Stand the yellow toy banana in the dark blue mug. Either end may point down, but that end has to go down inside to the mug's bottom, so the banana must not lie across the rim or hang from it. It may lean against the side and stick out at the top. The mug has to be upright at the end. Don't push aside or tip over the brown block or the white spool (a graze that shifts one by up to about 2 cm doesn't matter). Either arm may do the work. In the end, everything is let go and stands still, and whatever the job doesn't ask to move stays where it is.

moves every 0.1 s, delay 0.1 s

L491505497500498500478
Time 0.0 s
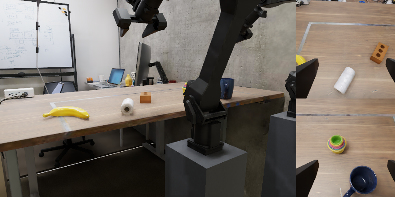C512 R594489514460566564584499554087 L487486447456560567583498556085

L482511495499495500478
L468524490498492499489
L458534486498490499509
L453542483498489499500
L456545484498490499500
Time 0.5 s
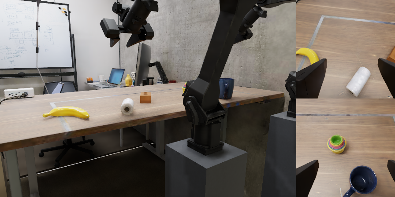C512 R594489514460566564584499554087 L472498442448562559574498567061

L458550485498491499500
L459551487498493499500
L461553489498494499500
L462554491498495499500
L469549495499496499500
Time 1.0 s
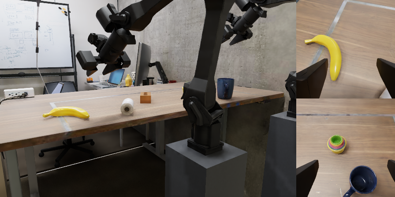C512 R594489514460566564584499554087 L454522436443565550566499576061

L474544497
L482532500499499499500
L487523500
L494510502
L497503500
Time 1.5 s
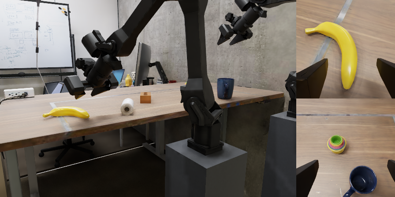C512 R594489514460566564584499554087 L444539435443567548563499577061

hold
L499498500
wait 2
L498506503500501500500
L495513505500502499500
L492524508499504498500
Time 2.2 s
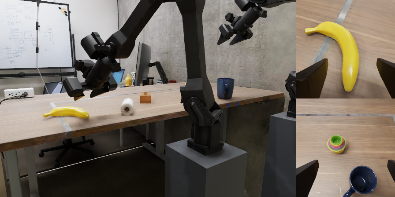C512 R594489514460566564584499554087 L443541435443567548564500577061

L491531511498505498500
L491529511499504499500
L492524509
L494518506
L496514504500501500500
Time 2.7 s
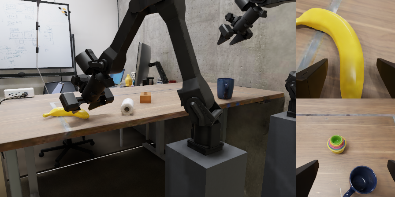C512 R594489514460566564584499554087 L439554439447569550568499573061

L498506502500501500460
L499502501500500500460
L500500500500500500460
L500500500500500500471
L500500500500500500474
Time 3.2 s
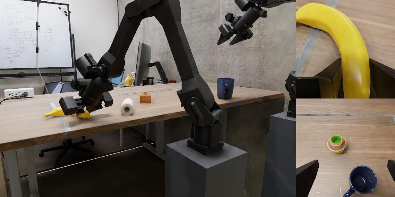C512 R594489514460566564584499554087 L439557440448569550569499573027

L500500500500500500474
L500500500500500500474
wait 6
L503488501502498499490
L506476502503496498490
L521462509509492496490
L535453515514488494490
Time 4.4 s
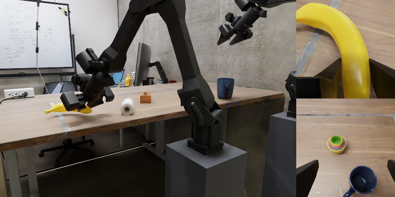C512 R594489514460566564584499554087 L442548441447568551565494576027

L548455520516489492490
L553461521514493492490
L558467523512498493490
L559469523512500493490
R504492502500501500500 L560473523511503492490
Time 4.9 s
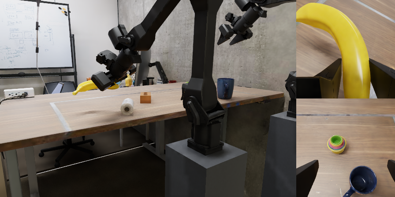C512 R594489514460566564584499554087 L465530452448561559554470579027

R507483504500503500500 L561474525511504492490
R513471507500505500500 L562477525510506492490
R515465509500506500500 L563477525509507492490
R518462509500506500500 L563479524509507491490
R517462509500506500500 L563479525508508491490
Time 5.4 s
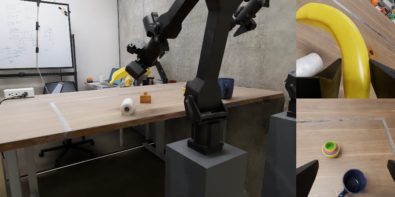C512 R599477517464565567588499548087 L496518465462556573555450567027

R516464509500506500500 L563481526508509490490
R516465509500506500500 L564481526507509490490
R512474507500504500500 L564483526506508489490
R508481504500503500500 L564483526506508489490
R503492502 L565485526506508489490
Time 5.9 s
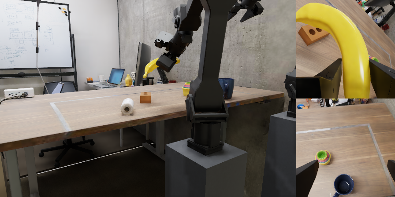C512 R606460522471565570592499539087 L531508480485551585553432550027

R501498501 L564486526505507489490
L564486526505505488490
L565487526504505487490
L565488526504504487490
L565488526503504487490
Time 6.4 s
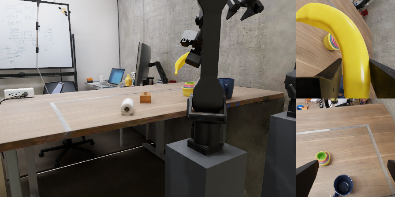C512 R607459522471565570592499539087 L560502492501546589543420541027

L564490526503503487490
L565490526503502487490
L565492526502501486490
L565492526501500485490
L560494524501500486490
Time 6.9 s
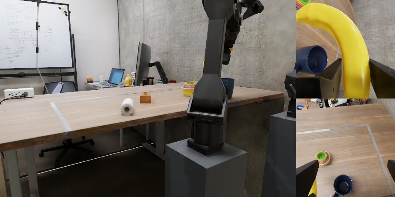C512 R607459522471565570592499539087 L597497507515539591523409535027

L556496522501500487490
L543498517501499490490
L532498513500499492490
L515500507500499496490
L505499502
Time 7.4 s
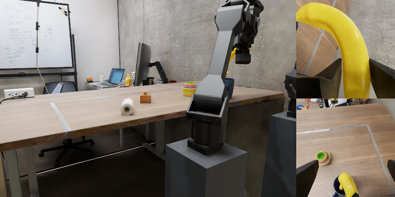C512 R607459522471565570592499539087 L616497515520536591508407535027

hold
hold
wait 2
L497509502500498498490
L494517503500497497490
L494532503499495495490
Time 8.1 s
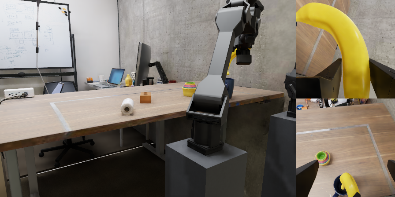C512 R607459522471565570592499539087 L615499516519535592506406535027

L495543502499494493490
L494543502500494493490
L495540502500495495490
L498531500500497497490
L500526500
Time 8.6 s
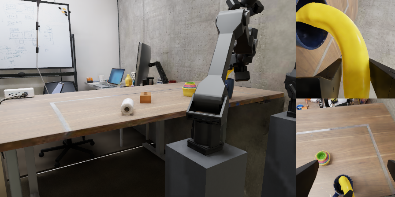C512 R607459522471565570592499539087 L612519517513534593494407535027

L501520499
L500516500
L501507500
L500503500
hold
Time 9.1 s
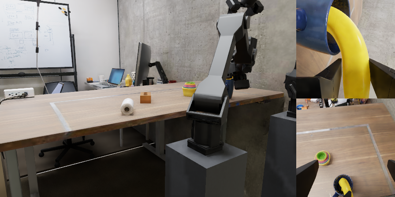C512 R607459522471565570592499539087 L612525516513534593493407535027

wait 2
L500500500500500500530
L500499499500500500530
L501499498500501500529
L499499498500500500508
L499498491500501500500
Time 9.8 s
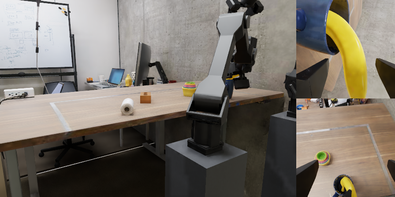C512 R607459522471565570592499539087 L612525516513534593493407535057

L498495484
L497486471500503500500
L495479462499504500500
L495475463500504501500
L496474467500503500500
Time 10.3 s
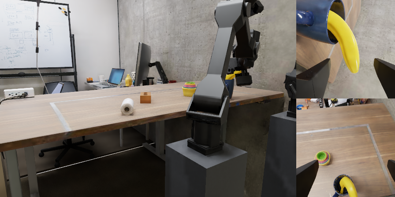C512 R607459522471565570592499539087 L610517502517534592495407535055

L497479477
L498485485499502500500
L498493493
L500499498
hold
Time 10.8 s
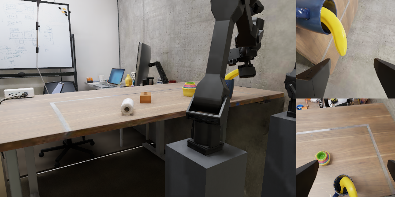C512 R607459522471565570592499539087 L609510495520534592496407536055

hold
hold
hold
hold
hold
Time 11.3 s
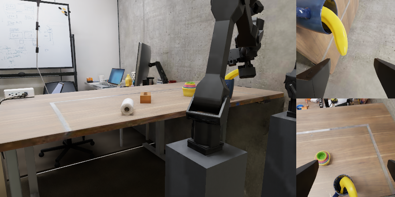C512 R607459522471565570592499539087 L610510495520534592496407536055

hold
hold
hold
hold
hold
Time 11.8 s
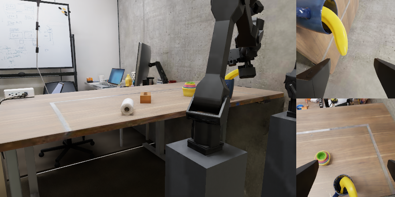C512 R607459522471565570592499539087 L610510495520534592496407536055

hold
hold
hold
hold
hold
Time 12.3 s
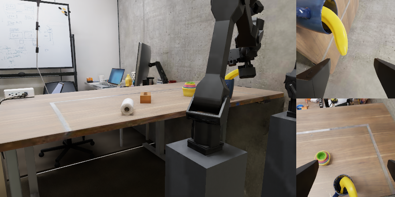C512 R607459522471565570592499539087 L610510495520534592496407536055

done
